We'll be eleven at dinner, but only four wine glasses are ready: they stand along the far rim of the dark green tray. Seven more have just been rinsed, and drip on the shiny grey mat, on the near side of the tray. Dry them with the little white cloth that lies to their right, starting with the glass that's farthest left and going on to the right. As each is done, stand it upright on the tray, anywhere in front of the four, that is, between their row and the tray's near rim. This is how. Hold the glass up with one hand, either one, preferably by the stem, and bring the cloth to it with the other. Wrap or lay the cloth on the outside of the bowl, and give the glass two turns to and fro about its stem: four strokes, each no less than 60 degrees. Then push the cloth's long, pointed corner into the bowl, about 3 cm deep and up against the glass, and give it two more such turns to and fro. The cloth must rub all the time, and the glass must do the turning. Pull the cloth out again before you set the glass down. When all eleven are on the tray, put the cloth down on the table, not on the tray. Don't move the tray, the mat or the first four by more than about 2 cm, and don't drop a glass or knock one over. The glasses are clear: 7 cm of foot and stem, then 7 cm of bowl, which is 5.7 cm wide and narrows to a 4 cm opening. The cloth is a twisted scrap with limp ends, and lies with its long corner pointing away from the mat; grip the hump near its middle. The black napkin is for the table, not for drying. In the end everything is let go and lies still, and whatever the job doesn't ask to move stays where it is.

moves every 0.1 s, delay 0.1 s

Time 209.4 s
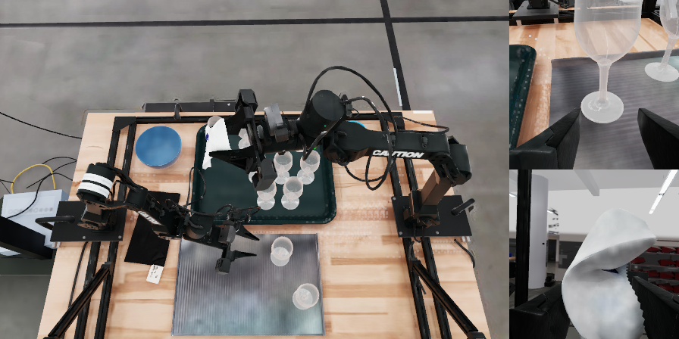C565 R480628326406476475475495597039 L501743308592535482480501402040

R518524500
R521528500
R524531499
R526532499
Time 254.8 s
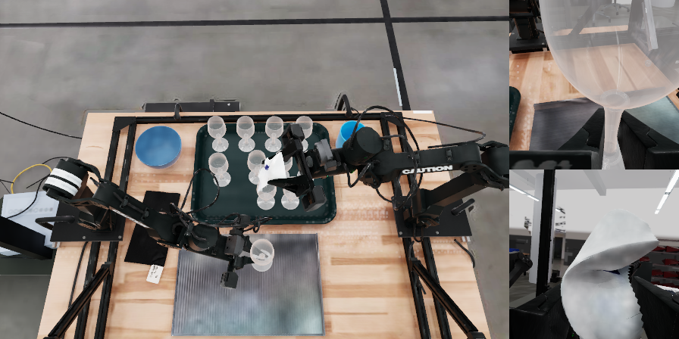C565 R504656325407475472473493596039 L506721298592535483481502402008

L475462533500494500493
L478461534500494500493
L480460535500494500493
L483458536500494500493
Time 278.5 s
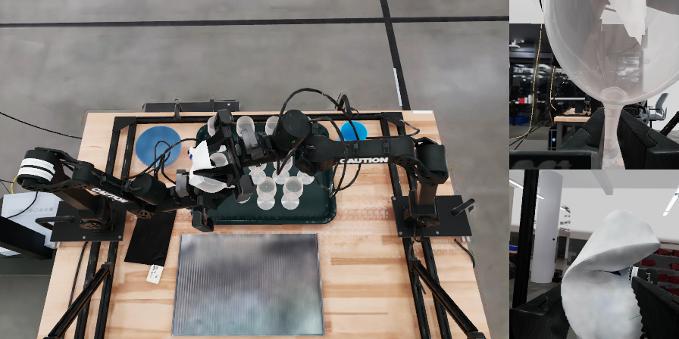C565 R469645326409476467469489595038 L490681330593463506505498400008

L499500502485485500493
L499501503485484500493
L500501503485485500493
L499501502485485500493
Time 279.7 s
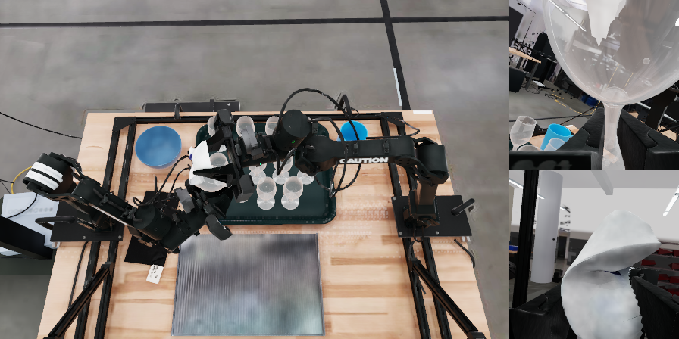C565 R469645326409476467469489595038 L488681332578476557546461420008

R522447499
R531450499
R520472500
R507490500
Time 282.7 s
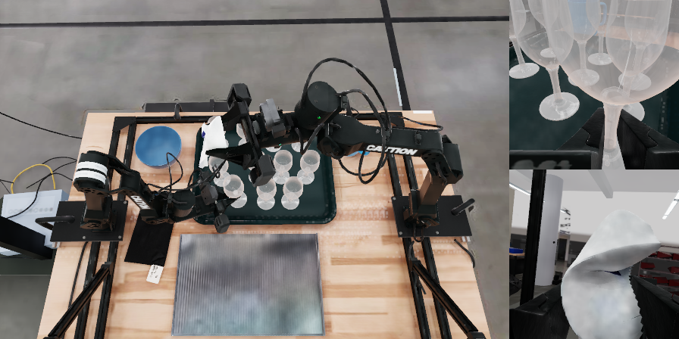C565 R478625326409476467469489595038 L487743348588532536538502407008

L501503501
hold
hold
hold
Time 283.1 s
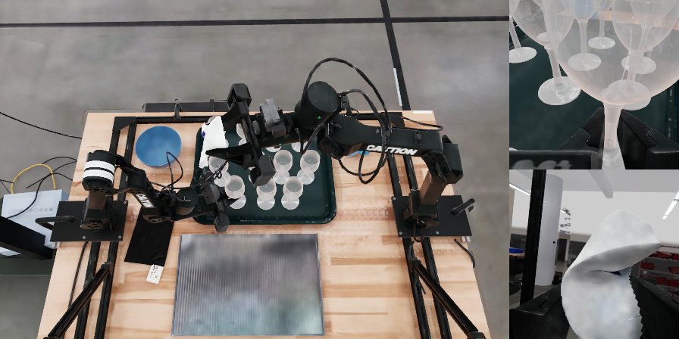C565 R478625326409476467469489595038 L487746349587535535537502407008

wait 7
L500505500
L500512500
L500511500
L500507500
L500504500
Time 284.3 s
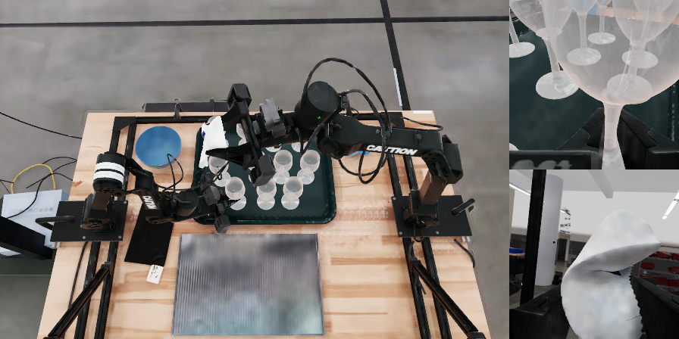C565 R478625326409476467469489595038 L487749349587535535537502407008

L500503500
L501502500500500500533
L500501500500500500533
L500500500500500500526
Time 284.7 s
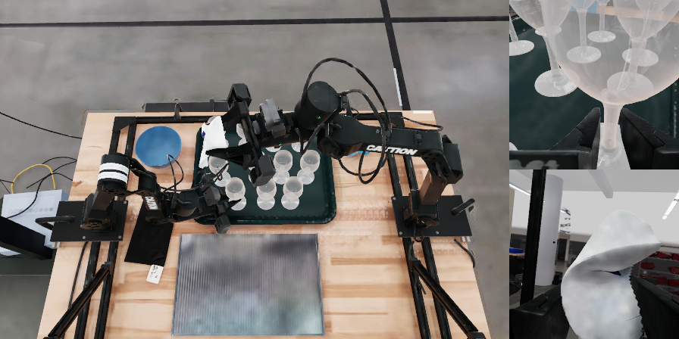C565 R478625326409476467469489595038 L487750349587535535537501407023

L499501500500500500507
hold
hold
hold
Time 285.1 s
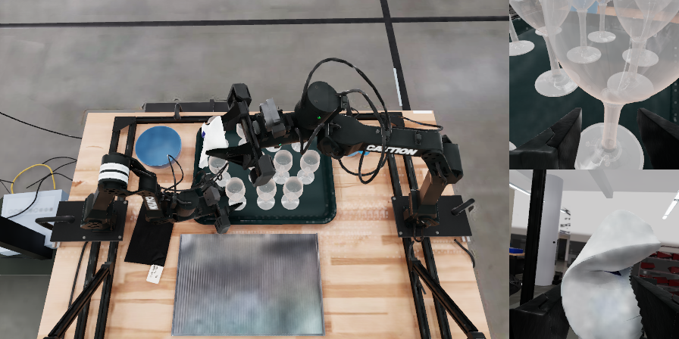C565 R478625326409476467469489595038 L487750349587534535537501407039

L494494497
L487488494
L474478489
L466470486
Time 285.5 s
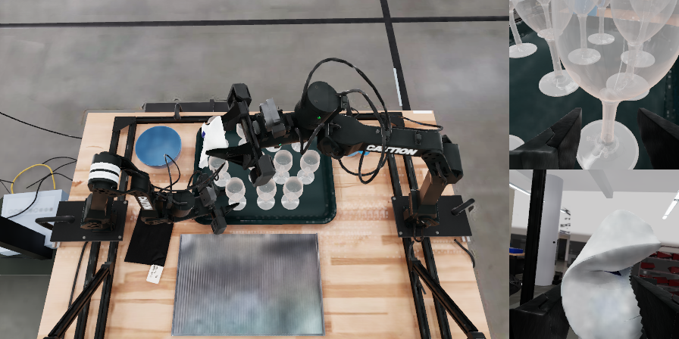C565 R478625326409476467469489595038 L483747347587534535536502407039

L462467485499500501500
L462466486
L477480492
L493494497
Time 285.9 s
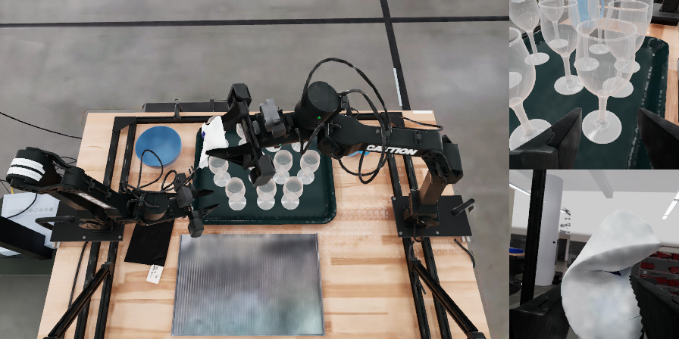C565 R478625326409476467469489595038 L470734342587536535537502407039

L501498500
hold
hold
hold
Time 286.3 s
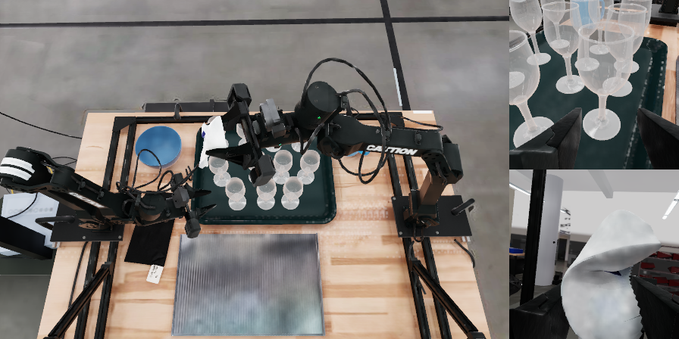C565 R478625326409476467469488595038 L469733341587535535537502407039

R499505498499500498500
R497518492497499493500
R494537486494498486500
R494556478491497478500
R497575471490497471500
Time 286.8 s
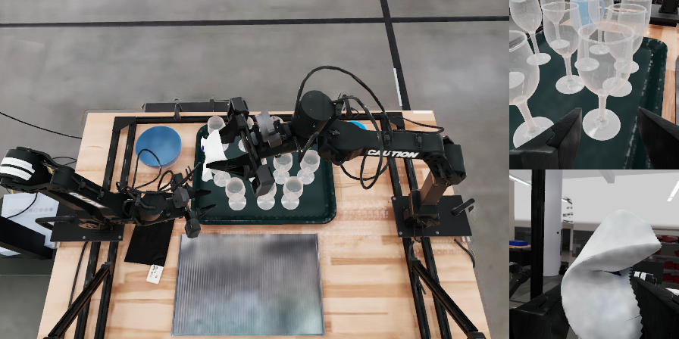C565 R477635321407486466466497594038 L469733341587535535537502407039

R506589465490498466500
R518602462491499461500
R532609460493499458500
R549611463496501456500
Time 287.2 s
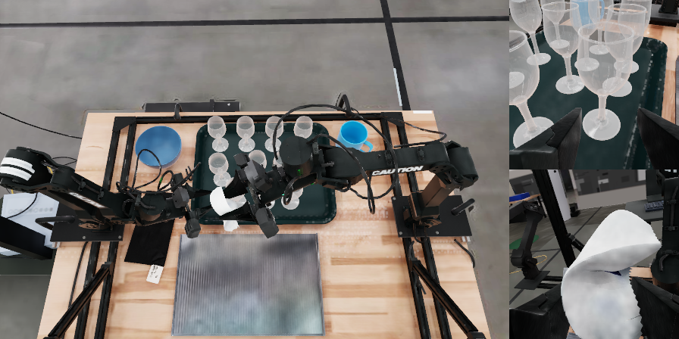C565 R483671307411528463470525592038 L469733341587535535537502407039

R565611468500502455500
R580605475504503456500
R590595484508503457500
R595582494511503460500
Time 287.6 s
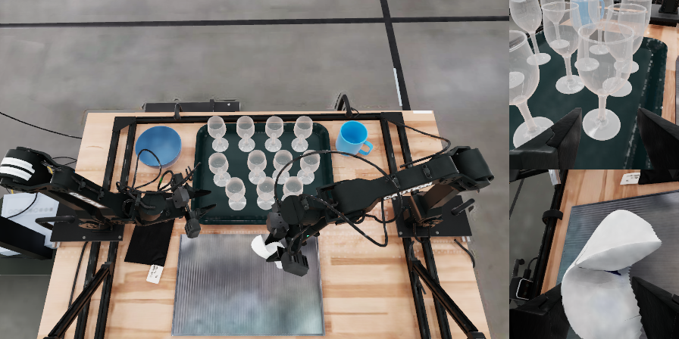C565 R511713295443575467491534594038 L469733341587535535537502407039

R595568504513503464500
R589553512515503469500
R579539516515501474500
R565527517513501479500
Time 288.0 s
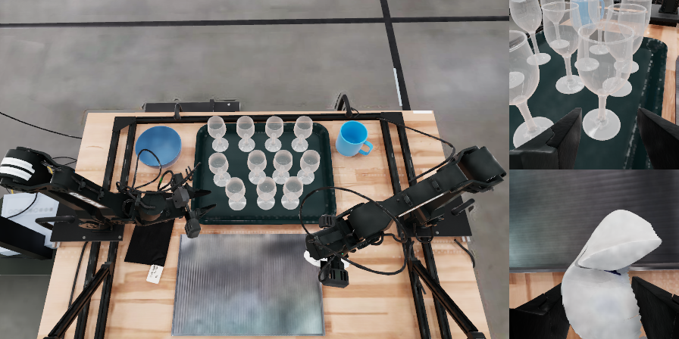C565 R547738298484598486507515599038 L469733341587535535537502407039

R548517515510501485500
R528509510506500491500
R511504505503500497500
R502501501
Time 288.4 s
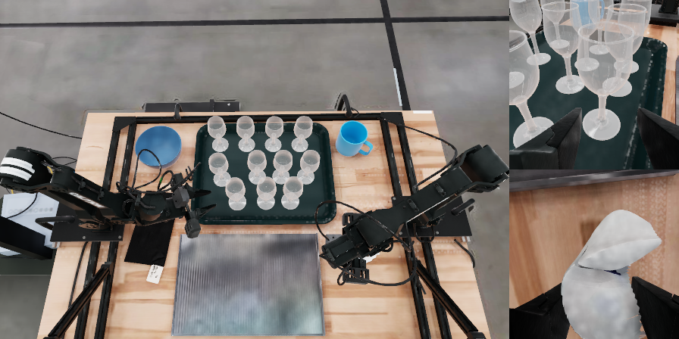C565 R563744303502600498509502600038 L469733341587535535537502407039

hold
hold
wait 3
R499505500
R499509500
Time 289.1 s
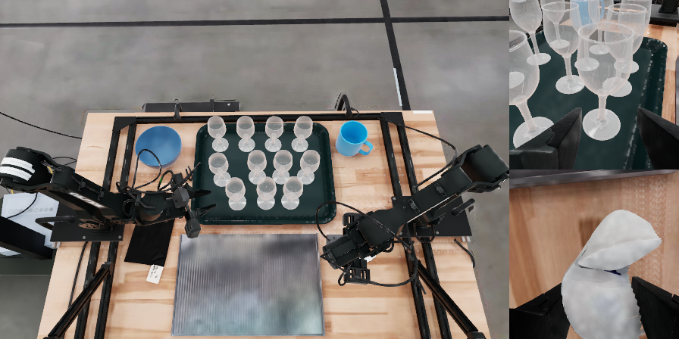C565 R564744303502600499509501600038 L469733341587535535537502407039

R501512501
R501510500
R501509500
R501508501
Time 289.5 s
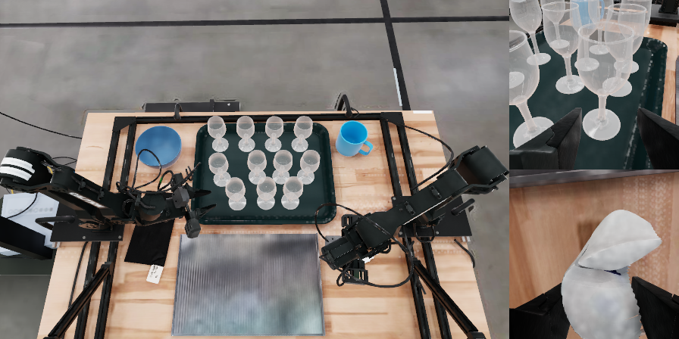C565 R564748303502600498509501600038 L469733341587535535537502407039

R500508500
R500508500
R501507500
R501506501
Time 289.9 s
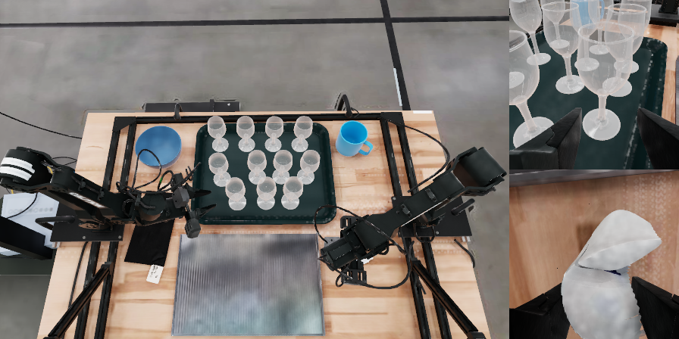C565 R564751303502600498509501600038 L469733341587535535537502407039

R500504501
R501505500
R501505500
R501506501
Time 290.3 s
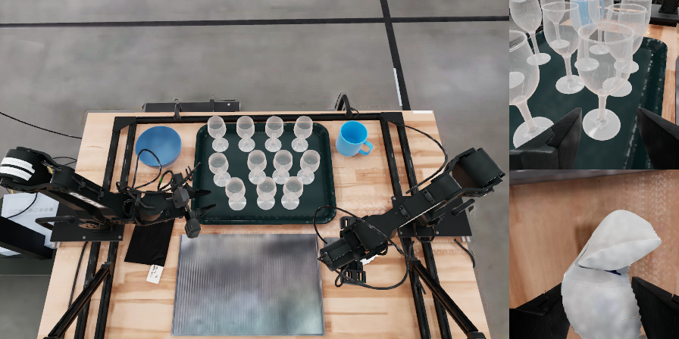C565 R564753303502600498509501600038 L469733341587535535537502407039

R500505500
R500506500
R501506500
R501506501
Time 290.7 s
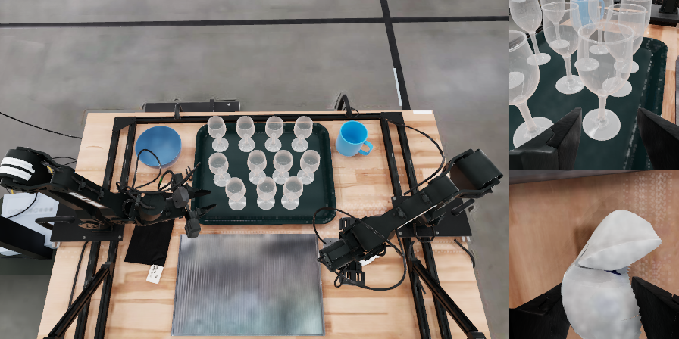C565 R564755303502600498509501600038 L469733341587535535537502407039

R501505501
R501504501
R501503500
hold
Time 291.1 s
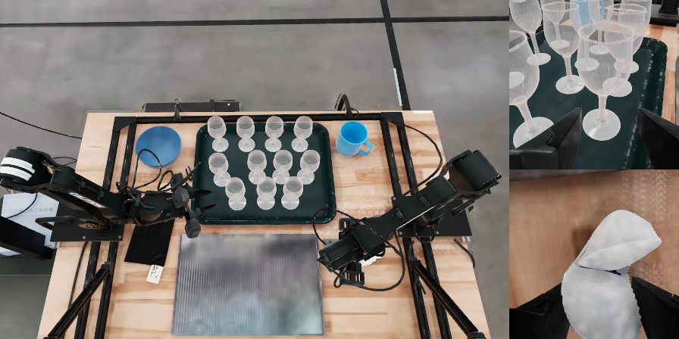C565 R564756303502600498509501600038 L469733341587535535537502407039

hold
hold
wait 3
R500500500500500500534
R500500500500500500534
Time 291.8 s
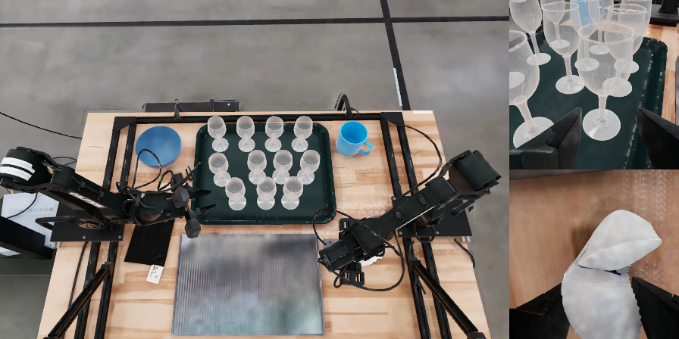C565 R564757303502600499509501600043 L469733341587535535537502407039

R500500500500500500524
R500500500500500500507
hold
hold
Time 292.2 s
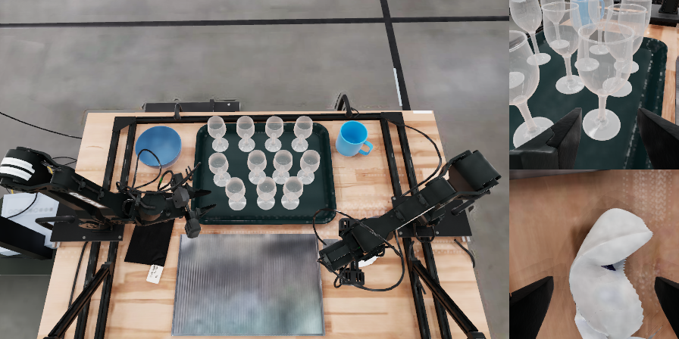C565 R564757303502600499509501600072 L469733341587535535537502407039

hold
hold
R500491500
R500482500
R500467500
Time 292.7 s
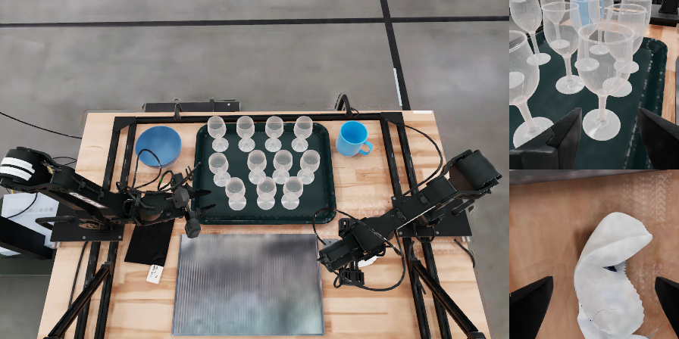C565 R563755303501600498509502600072 L469733341587535535537502407039

R501459501
R499449500
R501446500
R501466500
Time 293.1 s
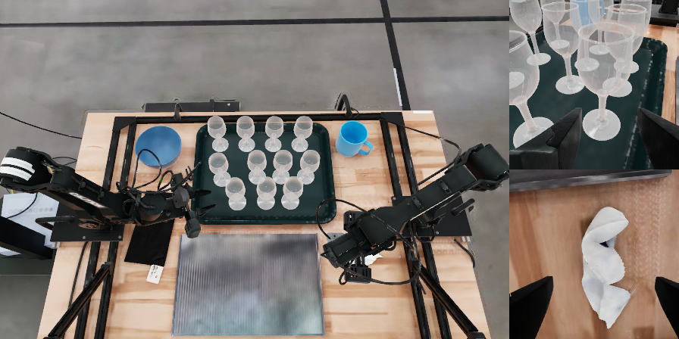C565 R564737303502600499509501600072 L469733341587535535537502407039

R501489501
hold
hold
hold
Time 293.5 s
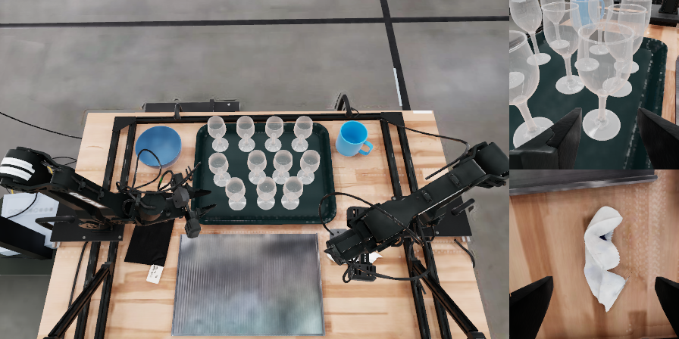C565 R564732303502600498509501600072 L469733341587535535537502407039

hold
hold
hold
hold
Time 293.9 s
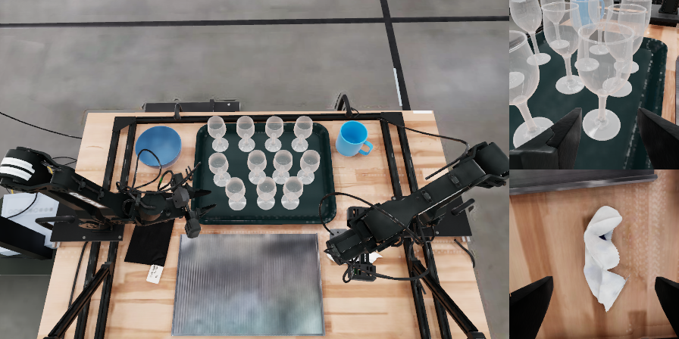C565 R564732303502600499509501600072 L469733341587535535537502407039

hold
hold
hold
hold
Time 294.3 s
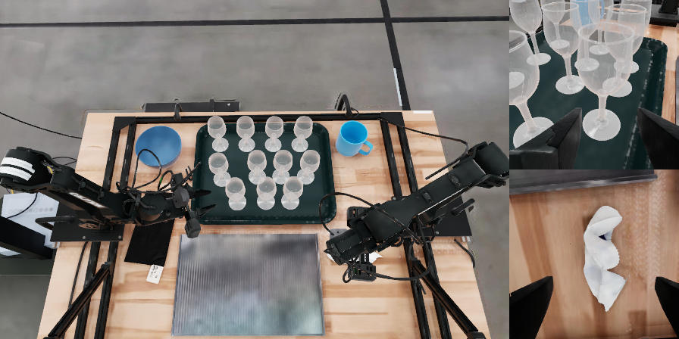C565 R564732303502600499509501600072 L469733341587535535537502407039

hold
hold
hold
hold
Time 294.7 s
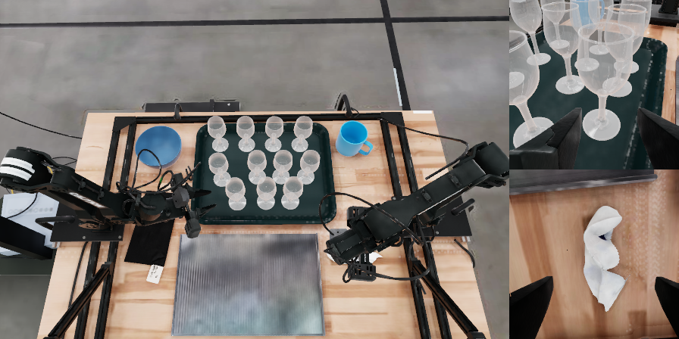C565 R564732303502600499509501600072 L469733341587535535537502407039

done
